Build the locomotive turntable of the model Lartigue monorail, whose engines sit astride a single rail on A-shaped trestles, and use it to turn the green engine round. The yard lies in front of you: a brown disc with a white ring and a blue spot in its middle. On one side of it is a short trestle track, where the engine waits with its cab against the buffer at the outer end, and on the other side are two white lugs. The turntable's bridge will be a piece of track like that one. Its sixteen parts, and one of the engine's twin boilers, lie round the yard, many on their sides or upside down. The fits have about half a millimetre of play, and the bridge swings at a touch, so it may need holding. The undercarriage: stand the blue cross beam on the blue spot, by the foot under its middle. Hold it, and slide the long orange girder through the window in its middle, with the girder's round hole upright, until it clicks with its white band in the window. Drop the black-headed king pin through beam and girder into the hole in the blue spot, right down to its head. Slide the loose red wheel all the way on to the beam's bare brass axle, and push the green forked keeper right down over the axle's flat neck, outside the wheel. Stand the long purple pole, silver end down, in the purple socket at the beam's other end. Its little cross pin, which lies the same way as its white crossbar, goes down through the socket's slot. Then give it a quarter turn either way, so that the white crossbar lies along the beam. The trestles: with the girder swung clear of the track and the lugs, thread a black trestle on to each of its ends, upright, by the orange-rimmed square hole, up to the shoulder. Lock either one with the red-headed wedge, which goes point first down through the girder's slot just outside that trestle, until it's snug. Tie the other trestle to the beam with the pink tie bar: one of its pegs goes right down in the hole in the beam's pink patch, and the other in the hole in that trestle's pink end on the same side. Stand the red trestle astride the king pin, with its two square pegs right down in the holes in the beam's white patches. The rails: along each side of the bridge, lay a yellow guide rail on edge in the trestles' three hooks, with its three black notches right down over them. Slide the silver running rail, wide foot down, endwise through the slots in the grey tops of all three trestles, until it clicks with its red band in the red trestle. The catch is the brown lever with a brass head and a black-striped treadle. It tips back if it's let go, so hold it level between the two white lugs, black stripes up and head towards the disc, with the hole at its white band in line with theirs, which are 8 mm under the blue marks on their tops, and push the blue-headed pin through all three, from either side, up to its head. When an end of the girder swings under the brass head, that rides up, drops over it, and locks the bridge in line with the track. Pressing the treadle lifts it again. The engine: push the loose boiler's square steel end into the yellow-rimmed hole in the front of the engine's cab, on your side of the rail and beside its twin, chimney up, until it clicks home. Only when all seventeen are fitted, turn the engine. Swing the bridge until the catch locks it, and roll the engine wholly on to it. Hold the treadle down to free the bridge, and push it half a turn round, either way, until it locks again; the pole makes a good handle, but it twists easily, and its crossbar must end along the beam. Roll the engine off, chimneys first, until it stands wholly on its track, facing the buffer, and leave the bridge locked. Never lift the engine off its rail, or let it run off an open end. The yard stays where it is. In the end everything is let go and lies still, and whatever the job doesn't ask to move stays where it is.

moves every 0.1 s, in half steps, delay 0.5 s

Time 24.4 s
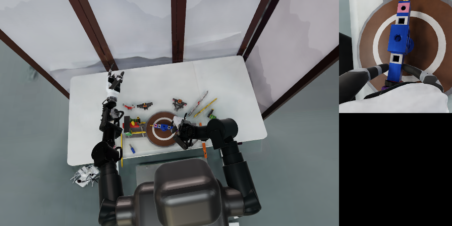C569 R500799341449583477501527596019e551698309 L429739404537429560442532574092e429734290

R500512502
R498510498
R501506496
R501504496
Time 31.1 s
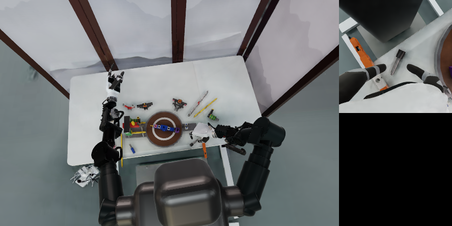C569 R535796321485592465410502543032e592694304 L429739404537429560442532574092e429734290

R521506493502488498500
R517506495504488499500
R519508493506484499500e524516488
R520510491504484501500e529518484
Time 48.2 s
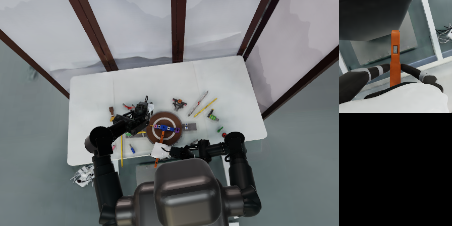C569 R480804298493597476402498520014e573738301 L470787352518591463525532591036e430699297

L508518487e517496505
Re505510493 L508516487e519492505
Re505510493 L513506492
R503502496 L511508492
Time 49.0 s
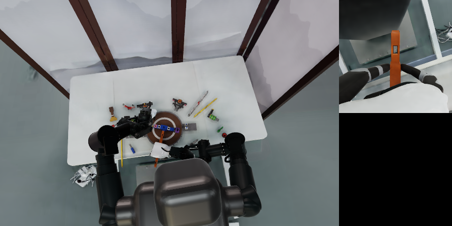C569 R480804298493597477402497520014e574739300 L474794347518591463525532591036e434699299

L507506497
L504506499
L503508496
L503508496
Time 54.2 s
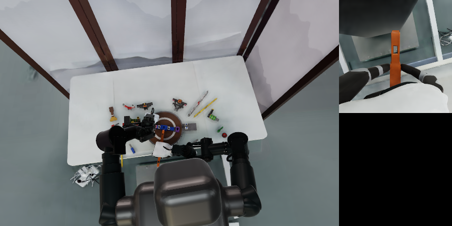C569 R483804299495597477401498513014e576737300 L476805344518591463526532591021e441703300

R503498509
R501498504
R501498504
R501498504
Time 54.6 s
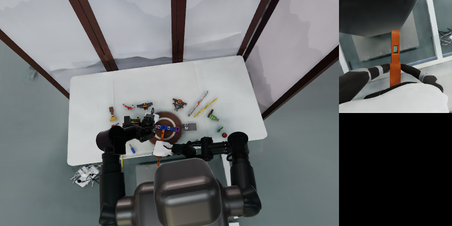C569 R483804300495597477401498513014e576737300 L476805344518591463526532591021e441703300

R501498504
hold
hold
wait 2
R501500508
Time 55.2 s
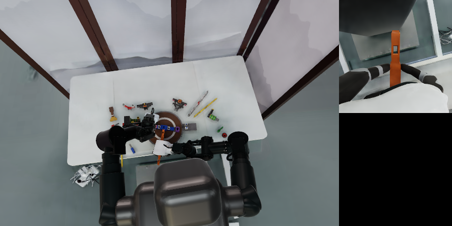C569 R483804302495597477401498513014e576737301 L476805344518591463526532591021e441703300

R503500517
R503498521
R503498519
R500500510
R500500510
R500500510
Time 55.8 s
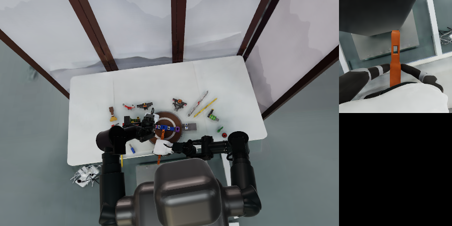C569 R483804303495597477401498513014e577736301 L476805344518591463526532591021e441703300

R502498512
R502498511
R500500510
R501500508
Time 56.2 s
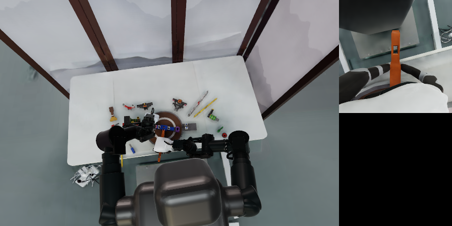C569 R484804306495597477401498513014e577735301 L476805344518591463526532591021e441703300

R501498508
R501498508498500500490
R500500510
R501500506
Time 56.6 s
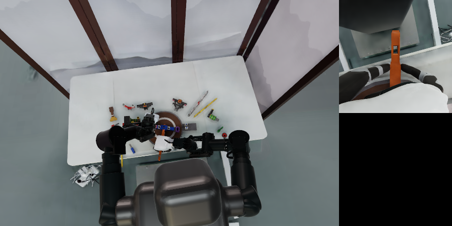C569 R484804308495597477401498513014e577735302 L476805344518591463526532591021e441703300

R499500504
R499500506
R499500506
R499500506
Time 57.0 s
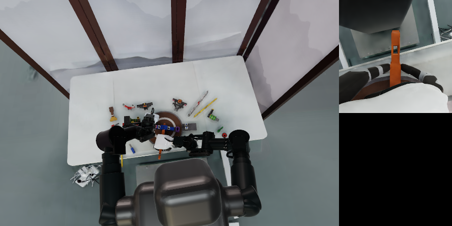C569 R484804310495597476401498513014e577734302 L476805344518591463526532591021e441703300

R501500508
R501500508
R501500508
R501500506
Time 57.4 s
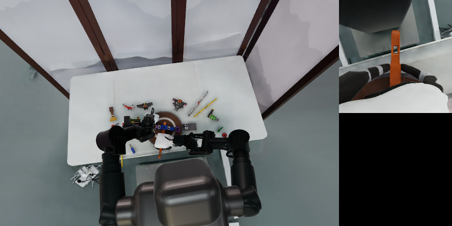C569 R485804311495597476401498513014e577734302 L476805344518591463526532591021e441703300

R501500506
hold
hold
hold
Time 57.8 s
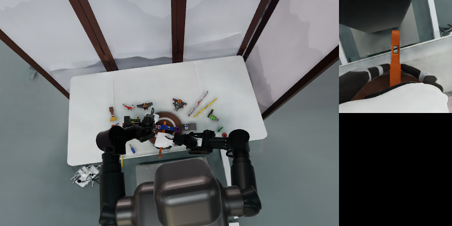C569 R485804312495597476401498513014e576734302 L476805344518591463526532591021e441703300

hold
R499500504
R501500508
R501500508
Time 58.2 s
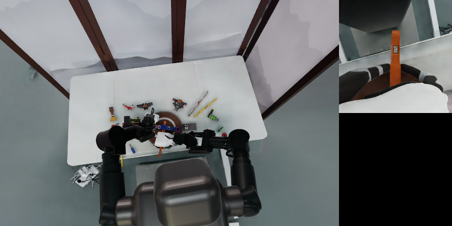C569 R485804313495597476401498513014e576733302 L476805344518591463526532591021e441703300

R501500508
R501500508
R501500508
R501500508
R501500508
R501500508
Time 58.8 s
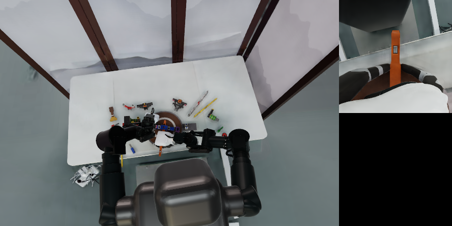C569 R485804314495597476401498513014e576733303 L476805344518591463526532591021e441703300

R500500510
R501500508
R501500508
R500500510
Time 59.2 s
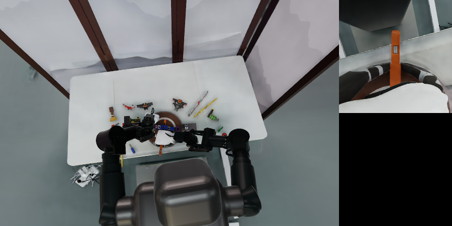C569 R485804315495597476401498513014e576733303 L476805344518591463526532591021e441703300

R500500510
R501500508
R501500506
R501500506
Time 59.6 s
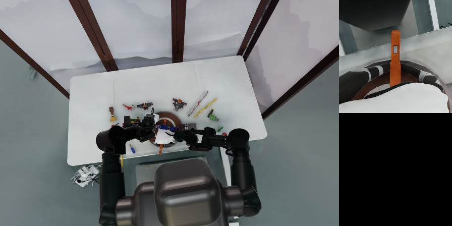C569 R485804316495597476401498513014e576733303 L476805344518591463526532591021e441703300

R501500504
R501500504
R501500504
R501500504
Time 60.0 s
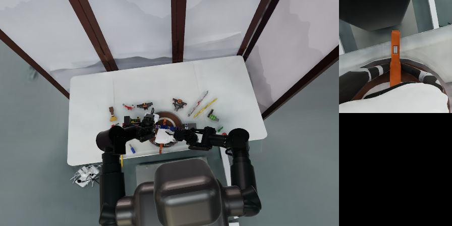C569 R486804317495597476401498513014e576732303 L476804344518591463526532591021e441703300

R501500504
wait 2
R502500512
R503500521
R503500521
R501500508
R499502506
R499502506
R499500504
R498500500
R498500502
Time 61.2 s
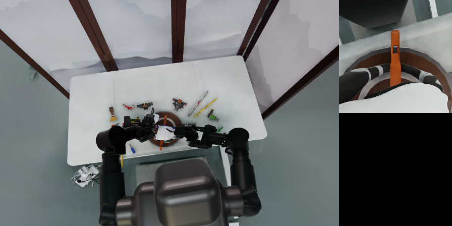C569 R486804322495597477401498514015e575732303 L476804344518591463526532591021e441703300

R497500504
R499502504
R498502500
R498500498
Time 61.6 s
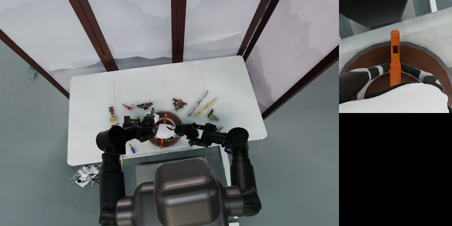C569 R487804324495597477401498514015e575731304 L476804344518591463526532591021e441703300

R499500496
R497502493
R496502497
R498500498
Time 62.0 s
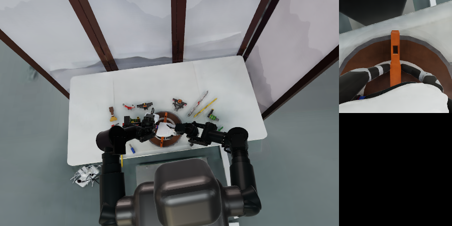C569 R487804327495597477401498514015e574731304 L476804344518591463526532591021e441703300

R499500496
R498502498
R498502498
R497502495
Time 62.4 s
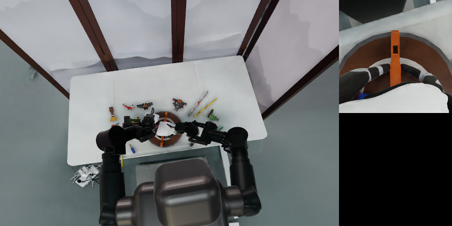C569 R487804328495597477401498514015e574731304 L476804344518591463526532591021e441703300

R497500495
R499500496
R497502493
R497502493
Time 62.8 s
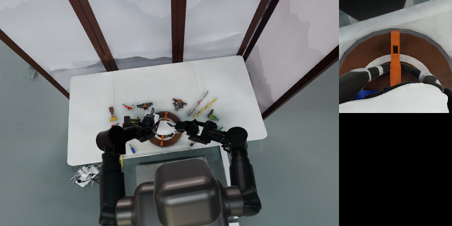C569 R487804329495597477401498514015e573731304 L476804344518591463526532591021e441703300

R498500489
R496500489
R496502489
R498502489
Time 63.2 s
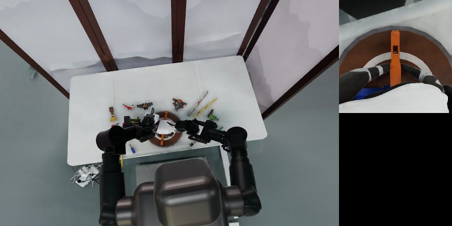C569 R488804330495597477401498514015e573730304 L476804344518591463526532591021e441703300

R497500491
R497500493
R499502494
R499502496
R499500496
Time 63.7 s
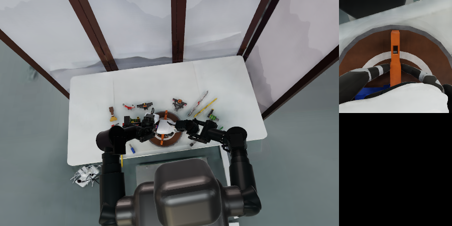C569 R488804330495597477401498514015e573730304 L476804344518591463526532591021e441703300

R499500496
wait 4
R500500500498500500514
R500500500500500500509
R502500502500500500486
R503500507502502500482
R503500507502502500489
R503500507500502500489
R503500507500502500489
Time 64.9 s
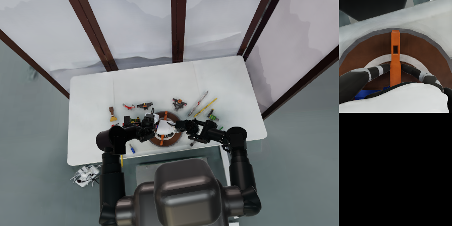C569 R487804329495597476401498513015e573730304 L476804344518591463526532591021e441703300

R502500502
R502500500
hold
hold
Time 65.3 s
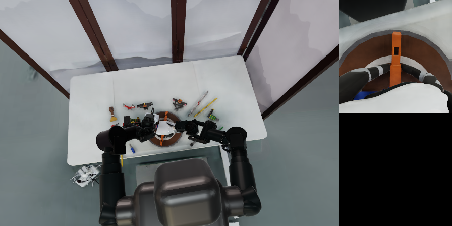C569 R487804329495597476401498513015e573731304 L476804344518591463526532591021e441703300

hold
hold
R502500500500500500514
R500500500500500500508
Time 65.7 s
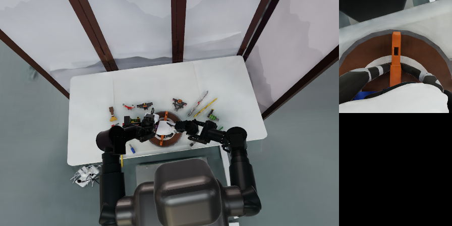C569 R487804329495597476401498514015e573731304 L476804344518591463526532591021e441703300

R502498498500500500518
R501494496500500500515
R499496496500498500509
R496496497 L500500502
R496498497 L500500502500500500514
R496498497 L500500502500500500506
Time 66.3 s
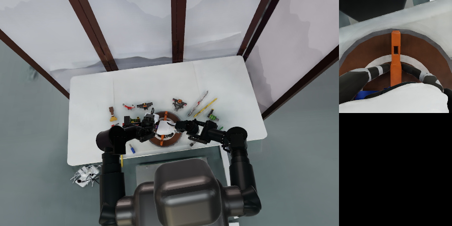C569 R487804329495597476401498514019e573731304 L476804344518591463526532591021e441703300

R496498497
R496498497
R496498499
hold
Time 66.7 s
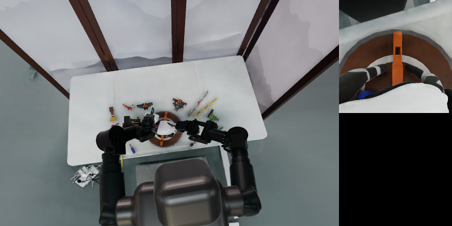C569 R488803329495597476401498514028e574730304 L476804344518591463526532591021e441703300

L502498498500500500515
L502494498500500500515
R499490494 L502494498500500500508
R502482488 L502494502
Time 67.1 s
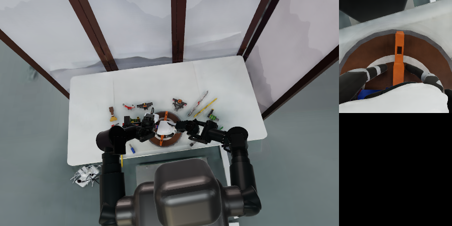C569 R488803329495597476401498514028e574730304 L476804344518591463526532591022e441703300

R504476490
R506474491
R506472491500504500500
R505482495
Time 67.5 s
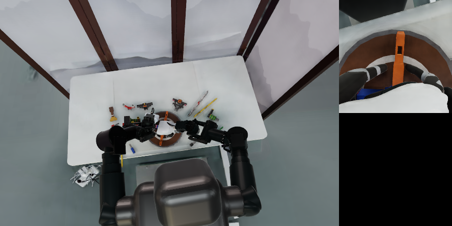C569 R487803328495597476401498513028e574730304 L476804344517591463526532591032e441703300

R515490505
R525492510500504500500
R530490515500506500500
R530490515500506500500
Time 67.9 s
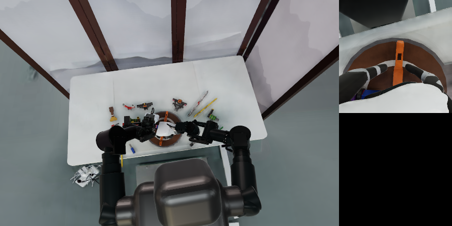C569 R487798325495597476401498513028e576728305 L476804344517591463526532591032e441702300

R530492513
R521494509500504500500
R509496506 L500490502
L497480504
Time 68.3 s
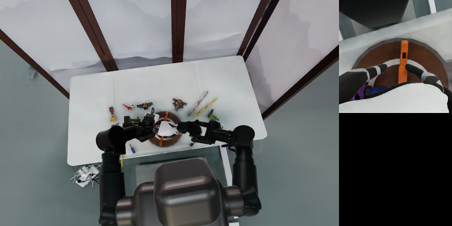C569 R490796326495597476401498515028e579727305 L476804344518591463526532591032e441702300

L497472504500500500496
L497470504
L499468504
L497470504
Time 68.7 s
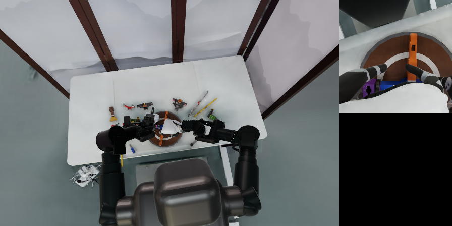C569 R494794328494597477401498517028e583725304 L476803344518591463526532591032e440702300

L500472498498498498500
L501472492497498495500
L502472490496500497500e501468494
L502472490494498497500e505468495
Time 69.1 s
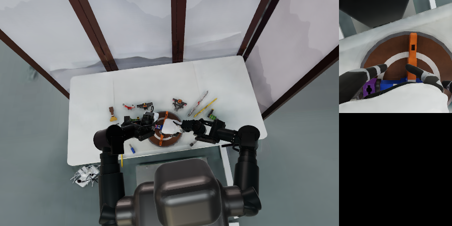C569 R495794328494597477402498517028e583725304 L476798344518591463526532591032e439698299

L505470493
L505472493496500497500
L504472490495498495500
L504474490497498495500
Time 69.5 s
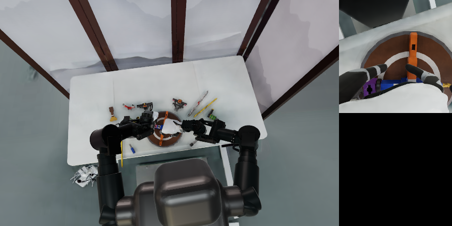C569 R495794328494597477402498518028e584725304 L476793343520590461525534591032e438693299

L504474488496498497500e503472492
L506474487494498497500e507470493
L508472489494500497500
L506474489495500495500
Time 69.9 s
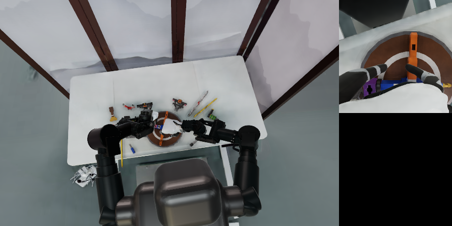C569 R495794328494597477402498518028e584725304 L477787340522588458525537589032e438688297

L506474489495498495500
L506476487495498495500
L504480490e510476491
L504480488496498497500e511474492
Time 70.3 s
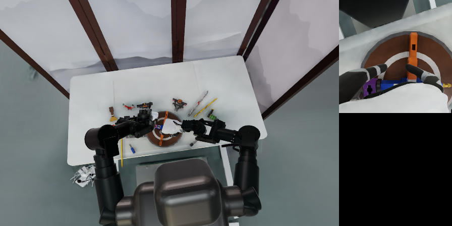C569 R495794328494597477402498518028e584725304 L478782338525585454525540588032e437683296

L512476488494500497500
L512476486492500497500
L510478487495498495500
L508478487495498495500
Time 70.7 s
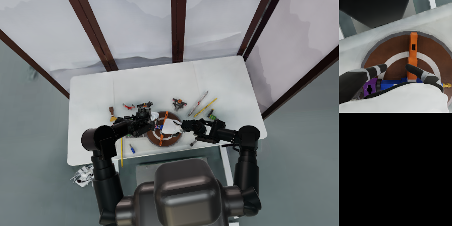C569 R495794328494597477402498518028e584725304 L479777335528583451525543587032e436680294

L507478485494498497500e506478489
L508478485494498497500e510476489
L508484491
L508486489495496495500
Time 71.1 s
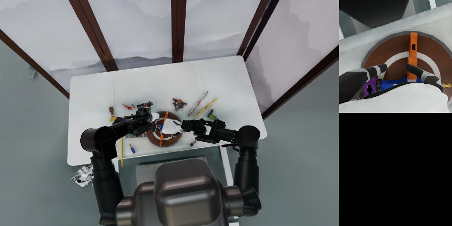C569 R495794328494597477402498518028e584725304 L481773331531579447525546585032e437676293

L511484484491492492500
L513482484491492492500
L513482484491492492500
L508486489493494493500e510484491
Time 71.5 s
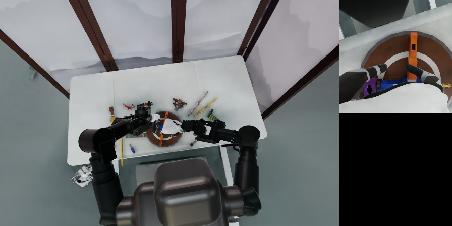C569 R495794328494597477402498518028e584725304 L483769328534576445525549583032e438672291

L508490489489486490500e505488493
L512488488484478485500
L510490485480474485500
L508492487480472485500
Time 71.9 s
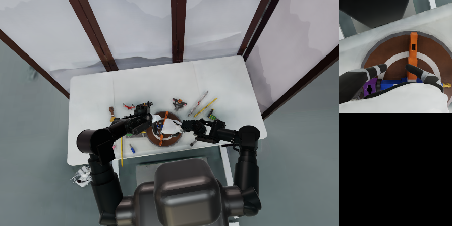C569 R495794328494597477402498518028e584725304 L485765325540571442524553581032e437671290

L510494489482472485500
L508496491482472487500e498498498
L508498489480472487500e502496498
L510494489482474487500
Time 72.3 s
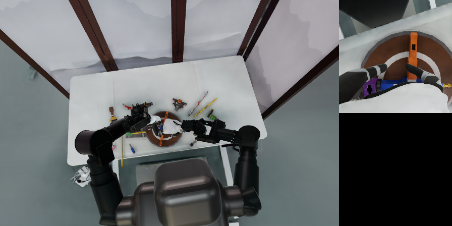C569 R495794328494597477402498518028e584725304 L488763322554560441519560578032e436669289

L510496489480472489500
L508500489477470490500
L506502489479472491500
L506502491479472491500e506498501
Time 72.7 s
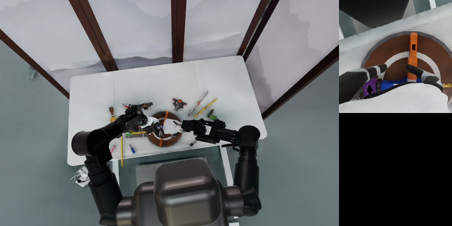C569 R495794328494597477402498518028e584725304 L490761319572545447510569572032e433670288

L506504491477472490500e512496502
L512500490479474491500
L510502489479474493500
L508504491477472494500
